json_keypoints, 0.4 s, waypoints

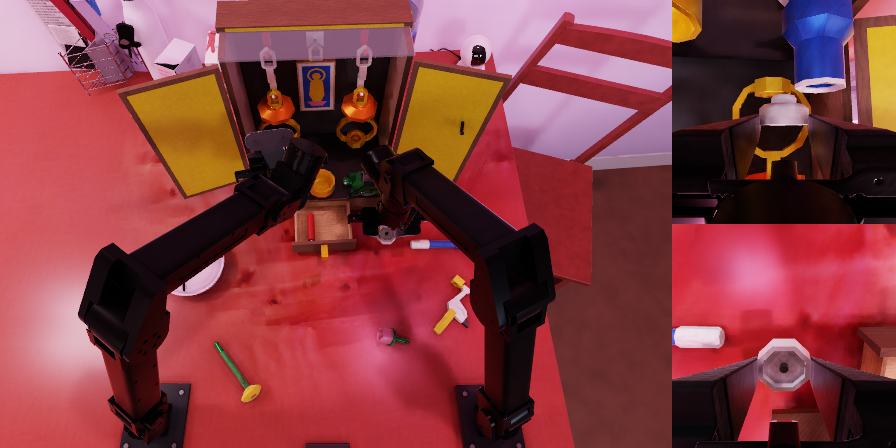R 356 -129 46, -1 0 -100, -3 100 0, 40. L 484 97 156, 84 21 -51, -23 97 2, 40. Camera -5 -4 861, 43 -2 -90, 0 -100 2
{"right": {"points": [356.7, -128.7, 166.4, 356.7, -158.6, 46.4, 355.0, -99.0, 46.4]}, "left": {"points": [383.8, 72.7, 217.4, 477.3, 126.4, 156.9, 490.8, 68.3, 155.6]}}

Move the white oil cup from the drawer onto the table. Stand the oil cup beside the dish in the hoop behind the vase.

{"right": {"points": [357.8, -128.1, 154.6, 357.4, -138.0, 34.6, 356.8, -118.0, 34.7]}, "left": {"points": [384.5, 69.7, 216.6, 483.7, 101.9, 156.4, 488.0, 82.4, 156.4]}}
